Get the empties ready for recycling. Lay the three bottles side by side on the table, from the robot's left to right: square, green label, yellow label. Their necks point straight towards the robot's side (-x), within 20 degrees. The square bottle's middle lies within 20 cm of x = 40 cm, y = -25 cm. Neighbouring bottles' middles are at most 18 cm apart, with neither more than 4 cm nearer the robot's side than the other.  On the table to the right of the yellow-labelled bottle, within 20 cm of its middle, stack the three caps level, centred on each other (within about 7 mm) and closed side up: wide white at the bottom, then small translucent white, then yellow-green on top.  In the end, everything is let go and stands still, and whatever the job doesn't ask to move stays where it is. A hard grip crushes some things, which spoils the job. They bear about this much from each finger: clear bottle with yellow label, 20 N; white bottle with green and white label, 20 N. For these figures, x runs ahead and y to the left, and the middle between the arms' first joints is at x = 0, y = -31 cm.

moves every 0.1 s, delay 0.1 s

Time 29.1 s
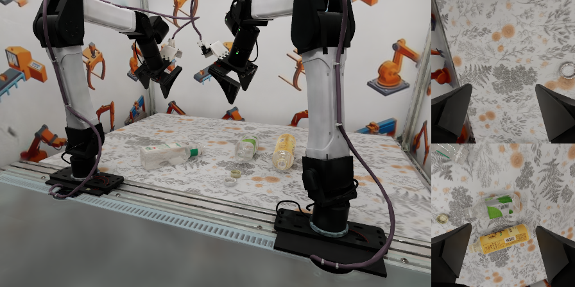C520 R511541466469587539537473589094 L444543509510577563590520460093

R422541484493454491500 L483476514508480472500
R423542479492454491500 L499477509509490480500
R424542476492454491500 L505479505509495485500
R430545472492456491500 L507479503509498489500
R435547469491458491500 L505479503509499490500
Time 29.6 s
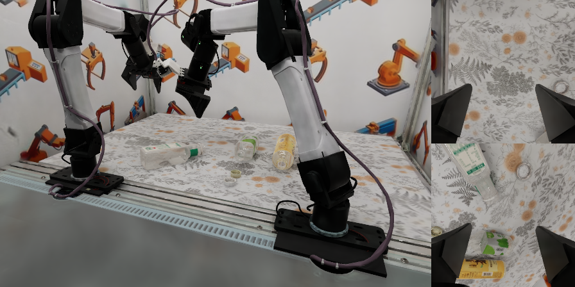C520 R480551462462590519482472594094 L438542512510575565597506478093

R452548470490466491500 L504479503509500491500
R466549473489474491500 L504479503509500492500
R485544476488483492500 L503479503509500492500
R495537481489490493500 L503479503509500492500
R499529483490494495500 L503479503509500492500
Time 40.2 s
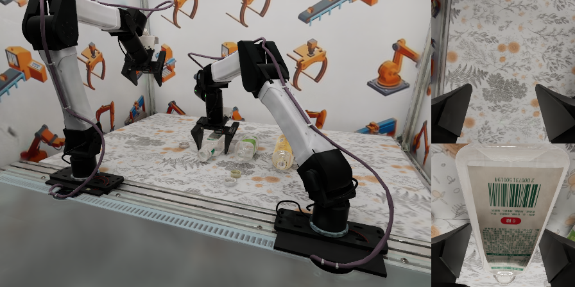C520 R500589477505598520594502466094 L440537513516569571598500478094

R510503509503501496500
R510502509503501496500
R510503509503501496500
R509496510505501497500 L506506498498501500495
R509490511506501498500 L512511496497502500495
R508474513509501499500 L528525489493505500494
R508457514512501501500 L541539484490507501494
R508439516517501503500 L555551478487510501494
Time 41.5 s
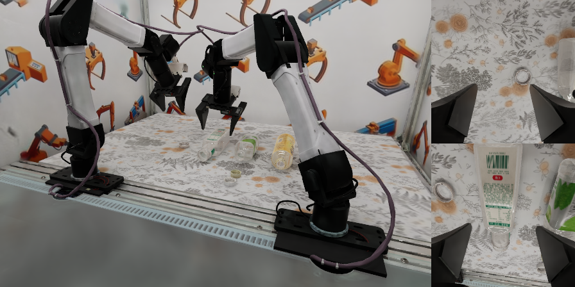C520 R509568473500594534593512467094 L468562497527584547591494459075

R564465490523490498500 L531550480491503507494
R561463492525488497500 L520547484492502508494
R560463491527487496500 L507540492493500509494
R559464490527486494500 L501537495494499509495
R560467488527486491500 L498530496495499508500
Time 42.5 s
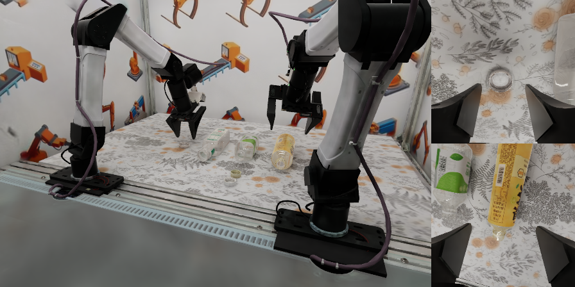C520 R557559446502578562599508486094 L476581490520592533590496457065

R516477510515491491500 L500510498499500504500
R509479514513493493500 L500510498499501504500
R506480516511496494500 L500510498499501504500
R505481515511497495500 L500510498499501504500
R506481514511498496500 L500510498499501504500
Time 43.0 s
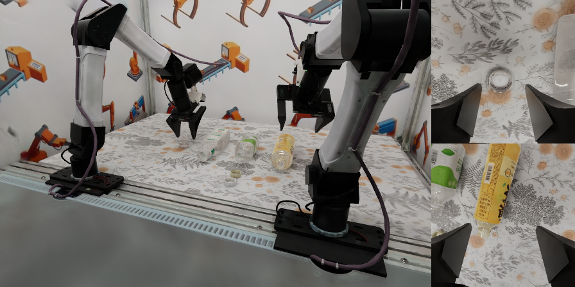C520 R562558444501575567600504494094 L476581490521592533590496457065

R506481514510498496500 L500510498499501504500
R506481514510499496500 L500509498500501504500
R506480514510499496500 L500504499
R506480514510499496500
R506481514510499496500
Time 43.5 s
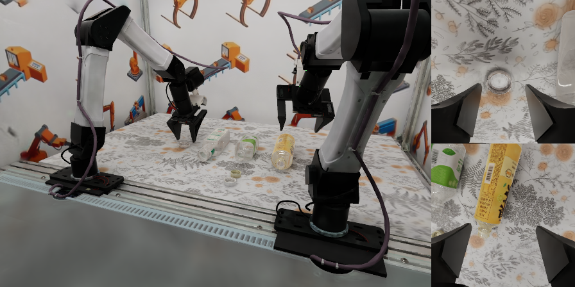C520 R561558444500575567600504495094 L476584489518593532590498456064

R506480514510499496500
R506480514510499496500
R506480514510499496500
R506481514510499496500
R506481514510499496500
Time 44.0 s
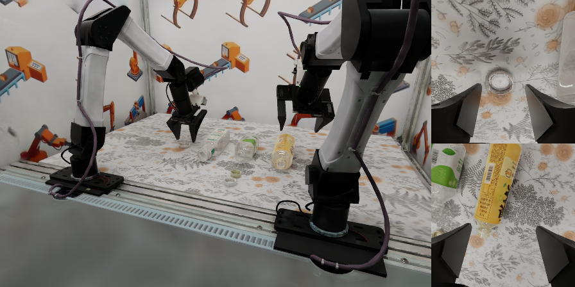C520 R562558444500574567600504495094 L476584490517593533590499456064

R506481513510500496500
R506482512509500497500
R505483511509500497500
R505483510508500497500
R505483510508500497500
R505484510508500497500
R505484510508500497500
R505484510508500497500
R505484510508500497500
R505484510508500497500
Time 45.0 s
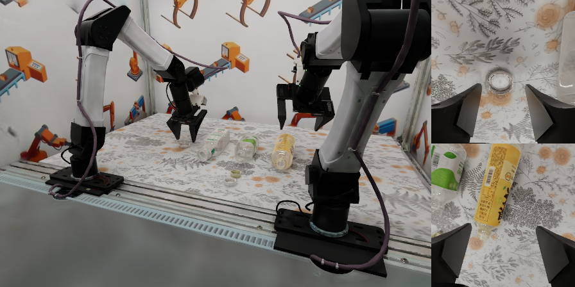C520 R562557445501573569600503496094 L476584490517593533590499456064

R505485509507500497500
R504489507505500498500
R503493505503501498500
R503495504
R502495503
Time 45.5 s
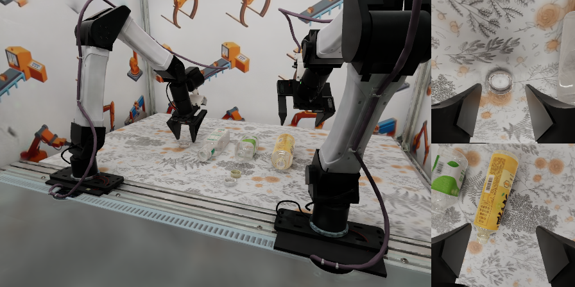C520 R562554447501569572600502496094 L476584490517593533590499456064

R502496503
R502496502
R502496502 L500502500
R502496502 L499503500499500500500
R502496502 L498507500498500501500
R502496502 L497511500497500502500
R502496502 L496513501497500502500
R501496502 L496513502497500502500
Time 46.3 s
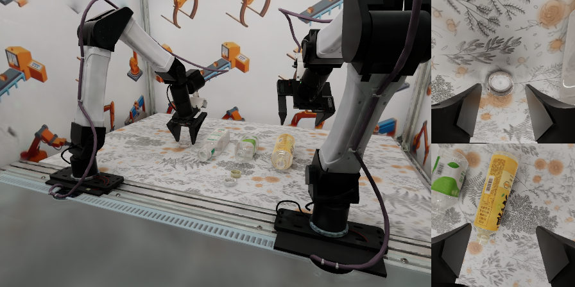C520 R562554447501569572600502496094 L476586489515594531590500456064

R501496502 L497508503
R501497502 L498506503
R501497502 L499502503
R500497502 L499501503
R500497502 L499501503
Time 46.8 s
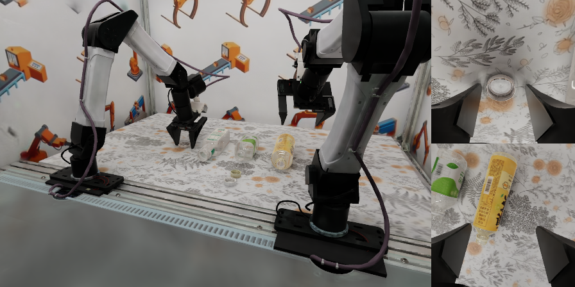C520 R563554447502569573600501496094 L475589489514595529590501456064

R500497502 L498501502
R500497501 L498501501
R500497501 L498501500
R500497502 L498501499
R500497501 L499501498
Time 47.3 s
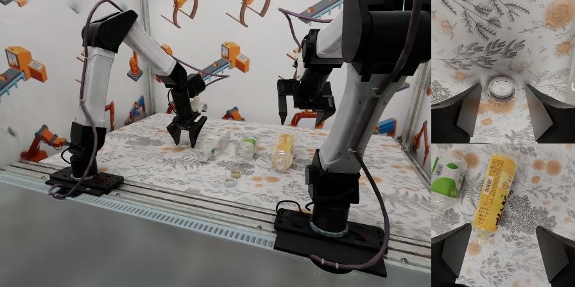C520 R563554447503569573600501496094 L475589490514594530590501456064

R500498502 L499501498
R500498502 L499501498
R500497502 L499501498
R500498501 L499501499
R500498501 L499501498
R500498501 L499501499
R500498501 L499501498
R500498501 L499501498
R500498501 L499501498
R500498501 L499501498
R500498501 L499501498
R501498501 L499501499
R500498501 L499501499
R500498501 L499501498
R500498501 L499501498
R500498501 L499501498
R500498501 L499501498
R500498501 L499501498499500501495
R500498501 L500501498499500501495
R499498501 L499501498499500501490
R499498501 L499501498499500501490
R500498501 L499501498499500501490
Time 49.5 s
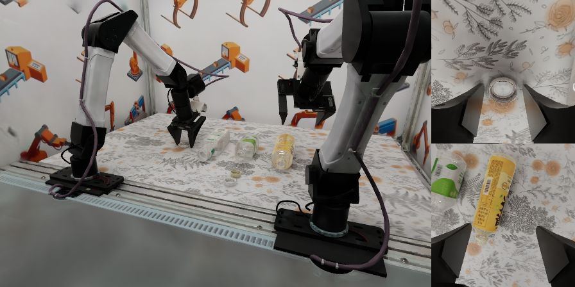C520 R563553447503568573600501495094 L475589490514594530590501456052

L500501498499500501490
L499501498499500501490
L499501498499500501490
L499501498499500501490
L499501498499500501490
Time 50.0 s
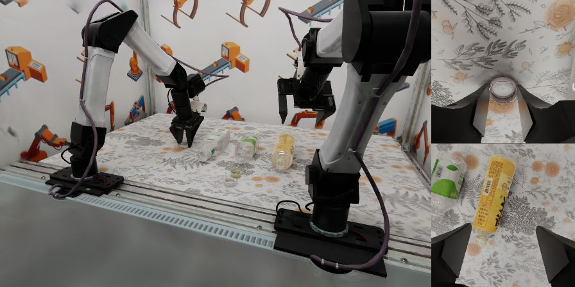C520 R563553447503568573600501495094 L475589490514594530590500456039

L499501498499500501495
L499501498499500501495
L500500498499500501495
L499501498499500501505
R495499500503497502495 L500496499500500499500
R491496500507495504495 L501491500501500499500
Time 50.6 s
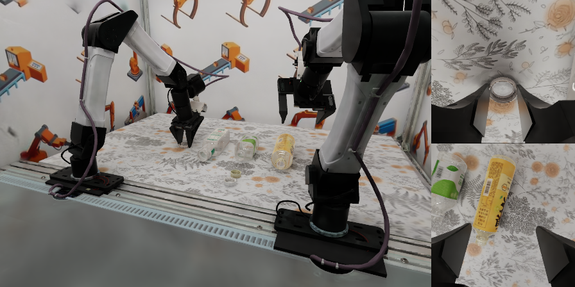C520 R563553447503568573600501495092 L475589490514594530590500456039

R481489500516488509490 L503479502504500496500
R472487499523482513490 L504467504507500494500
R463486498529474515490 L509452504509499487500
R455481501534468515490 L514439502510498481500
R450475503537463512490 L522435493507496471500
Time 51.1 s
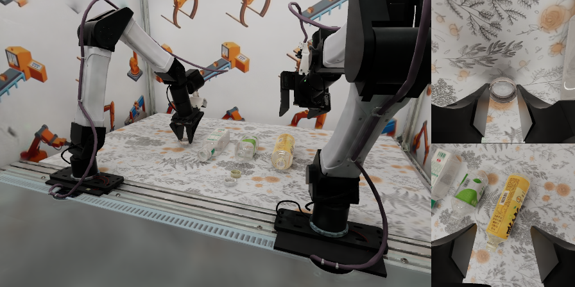C520 R557547446485548587599511511076 L476583491519592534590498456039

R447469502540460509492 L528437485502494463500
R446464500541457504500 L537441477496494455500
R446461497541456501500 L547438475492495448500
R449466497536460498500 L554436473489499444500
R451471496532465496500 L558433471487502441500
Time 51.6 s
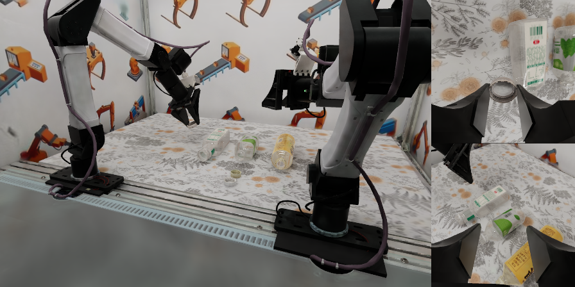C520 R540537449440502580580503560067 L487565482557575533581454464039

R456480498524474496500 L560431470485508442500
R458488501516481496500 L560427468484513442500
R470493503509489498500 L562424465483520444500
R481495506506494499500 L561427461482526447500
R491500504503498499500 L560437454482534453500
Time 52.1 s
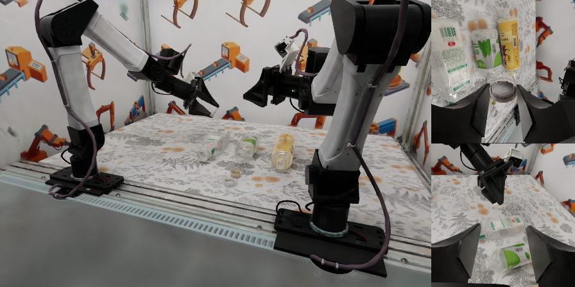C520 R527531450423489563564486576067 L505552473591539516542412476039

R495504503 L555441448483539458500
R497505502 L545444451489537465500
R498505502 L538441457494533469500
R498505502 L523445467500523475500
R499505502 L512456475503515481500
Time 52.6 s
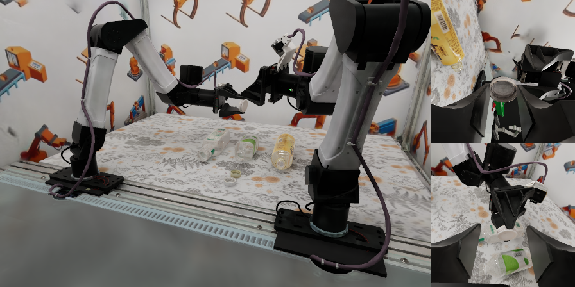C520 R526530450422488562563484576067 L526544460597503475501400494039

R499505502 L503468484503509487500
R498505502 L501475490504505491500
R498505502 L501480493504503493500
R499506502 L501483493504503494500
R499506502 L501483494504503494500
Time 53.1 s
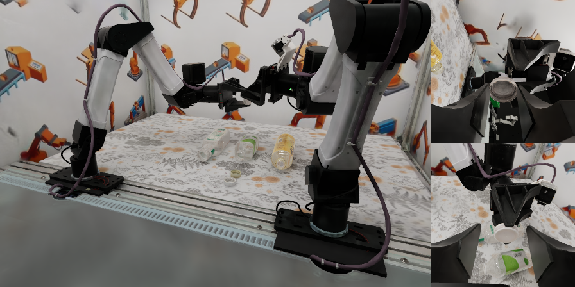C520 R525530450422488562563484576067 L528539456594495467492400495039

R499506502 L501483494503503494500
R499506502 L502482494503502494500
R499506502 L502483495504502494500
R499506501 L502483495504502494500
R499504501 L502483494504502494500
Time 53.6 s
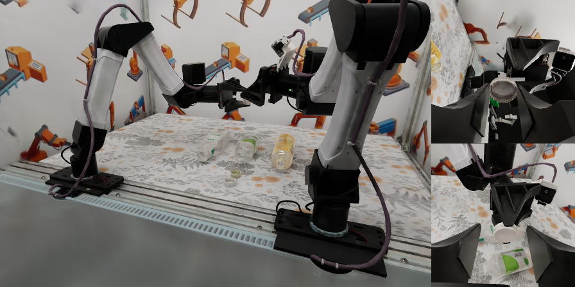C520 R525531450422489562563484576067 L528538456594494467492400495039

R499503500 L502483494504502494500
R499503500 L502483495504502494500
R500503500 L502483495504502494500
R500503500 L502483495504502494500
R500503500 L502483495504502494500
R500503500 L502483494504502494500
R500503500 L501485495503502494500
R500503500 L500489495502501496500
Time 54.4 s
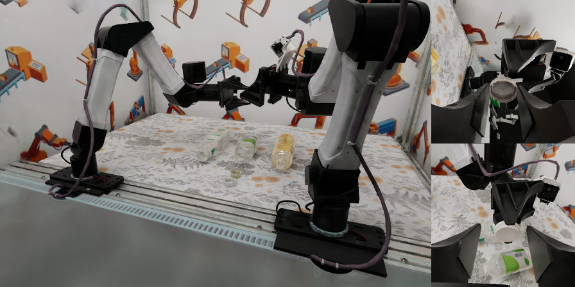C520 R525531450422489562563484576067 L529536455594492466490401494039

R500503500 L500492497502501497500
R500503500 L500493497
R500503500 L500493497
R500502499 L500493497
L500493497
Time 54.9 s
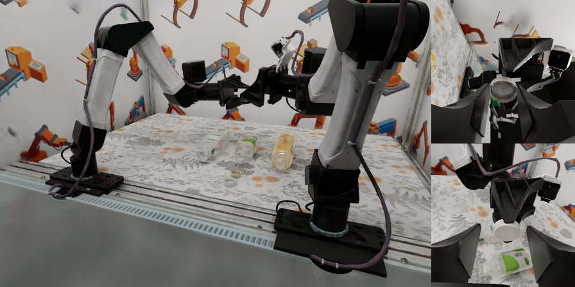C520 R525531451422489562563484576067 L529536455593492465489401493039

L500493497
L500493498
L500494499
L499495499
L499496500
L499496500
L499496500
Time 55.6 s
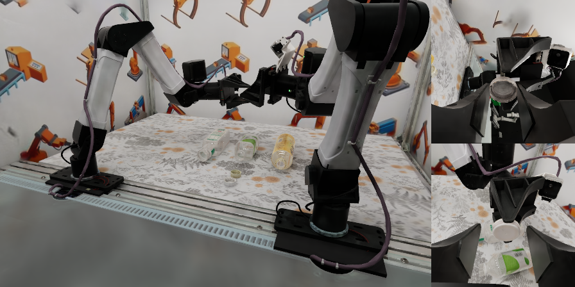C520 R525532451422489562563484576067 L529535455593491465488401492039

L499496500
L499497500
L499497500
L499497500
L499497500
L500497500
L500497500
L500497500
L500497500
R500499500 L499497500
R501500501 L499497500
R501500502 L500497500
R502500503 L499497500
R503500503 L499497500
R503500503 L499497500
R503500503500500500495 L500497500
R502500503500499500495 L499497500
R501500503500499500490 L500497500
R501500503500499500490 L499498500
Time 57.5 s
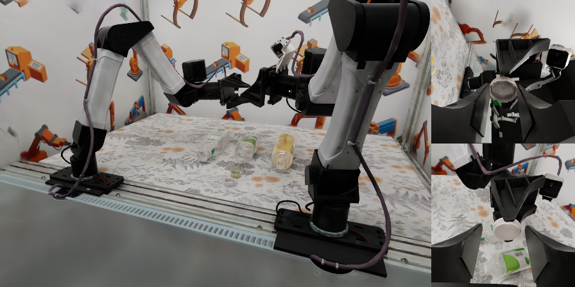C520 R525532450422489562563484576059 L529535455593491465488401492039

R501500503500499500490 L499497500
R501500503500499500490 L500497500
R501500503500499500490 L499497500
R501500502500499500490 L500497500
R501499502500499500490 L500497501
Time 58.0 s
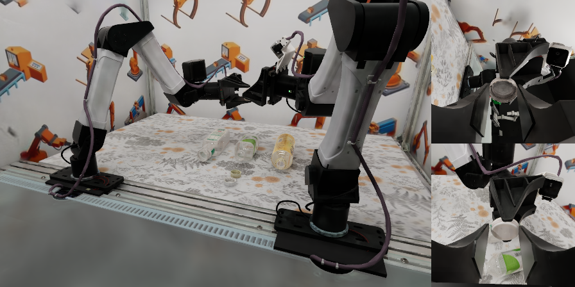C520 R525532451422489562563484576040 L528535454593491463488401492039

R500500502500499500490 L501497502
R500500502500499500490 L501497502
R500500502500499500495 L501497502
R501499502500499500495 L501497502
R501500502500499500495 L501497502500498499526
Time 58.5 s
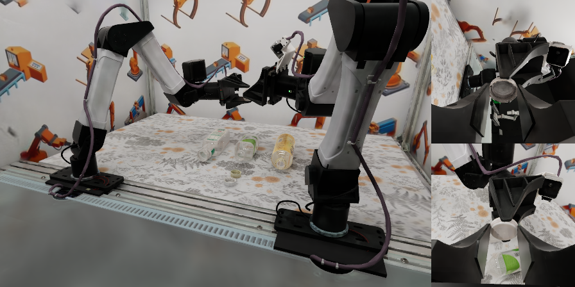C520 R525532451422489562563484576039 L528535454593491463488401492039

R500499502500499500505 L501497502500498499526
R500499502 L501497502500498499515
R501498502 L501498502
R500498502 L501498502
R500498502 L501498501
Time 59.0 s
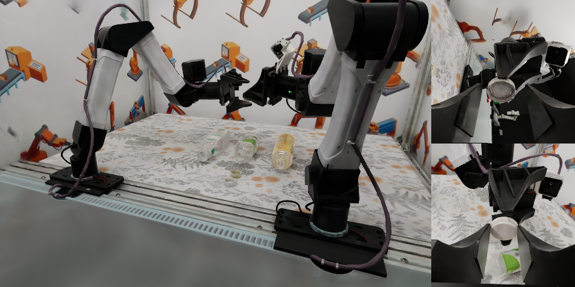C520 R525532451422489562563485576039 L528535454593491463487401492064

R504498499 L497499504
R507498496 L494499507
R519502492495504502500 L490502510500497501500
R527507488490507503500 L488506511500496503500
R538518488479516506500 L495518500502492510495
R544531492469522508500 L503531488504489517495
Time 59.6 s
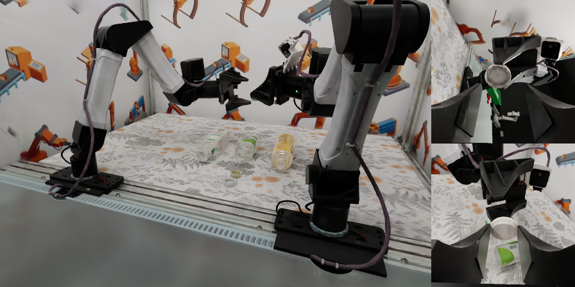C520 R532531450427490568568486572039 L527533455593490465486401491063

R549546496458528509500 L513548471509486527495
R554558500451533510500 L520563459513485534500
R558559502449536507500 L514576455520487541500
R560555501449537503500 L504585460525488546500
R561555497448536499500 L491582470531492546500
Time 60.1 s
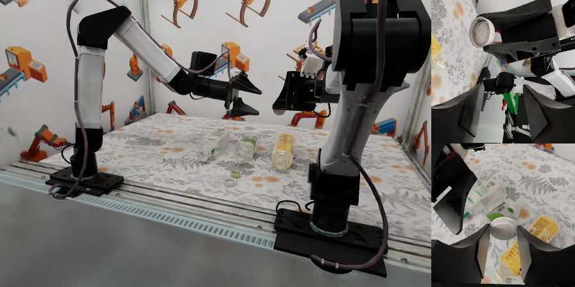C520 R553544452459524588591520537039 L535545437594524477517405473058

R562560493446535497500 L482572475535497544500
R562561487444532494500 L472562479538502542500
R562558483444530491500 L465556481539506541500
R557552481447526490500 L459550485539510540500
R552549477449522489500 L455548488539513540500
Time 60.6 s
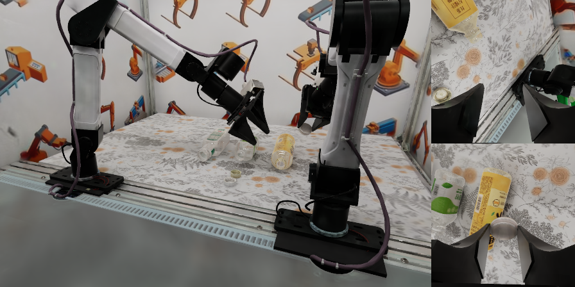C520 R575564457495576565597519486039 L533560422575566493548439437058

R539544473457516492500 L453550493537513539500
R527540472464512495500 L452554497535514539500
R514533471473508499500 L455557503528511536500
R507528476479505501500 L460554508521508532500
R503519481485504502500 L467549511514504526500
